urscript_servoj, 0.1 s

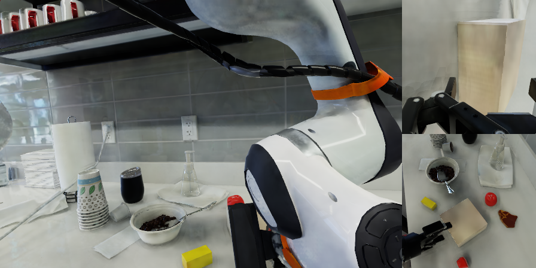R joints -49 21 -1 -141 91 122 -71, 431 -227 52, 76 42 -50, 44 25 87, 83. Camera -17 -312 333, 88 46 -11, 46 -89 -7
servoj([-0.8565, 0.3751, -0.0097, -2.4662, 1.5937, 2.1255, -1.2344])
rq_move(0)

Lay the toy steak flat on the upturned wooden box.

servoj([-0.8588, 0.2222, -0.0234, -2.5351, 1.4979, 2.1157, -1.1325])
